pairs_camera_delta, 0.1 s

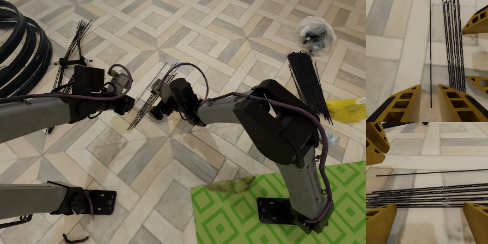R -109 -93 635, -75 -22 62, 51 -79 34, 94. L -216 -88 589, 29 -20 94, 89 42 -19, 23. Camera 553, -1 -40 -91

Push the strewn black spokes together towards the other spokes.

L: position x=+5 y=+2 z=+2 rotation rx=-0.2 ry=+1.1 rz=+1.1 grip=+1
